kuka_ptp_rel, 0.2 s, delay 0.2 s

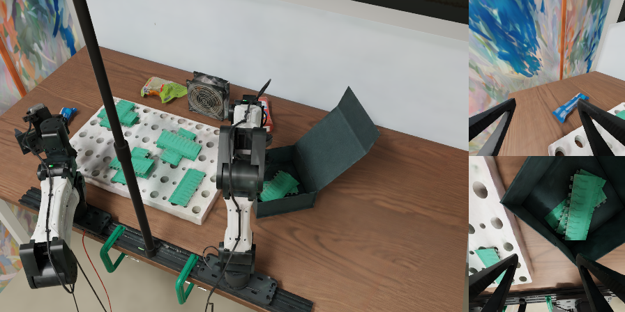R joints 19 95 68 -60 1 27, 286 -158 115, 7 -1 -100, -15 -99 0, 86. L joints 32 1 3 -7 -37 1, 121 445 207, 36 93 -6, 93 -36 -6, 91. Camera -445 -429 1050, 61 26 -75, 40 -92 1

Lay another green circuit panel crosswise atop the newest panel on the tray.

R: PTP_REL {A1 -3.41, A2 1.12, A3 0.60, A4 0.79, A5 -0.64, A6 -2.85}
R: GRIP(79.7)
L: GRIP(90.8)
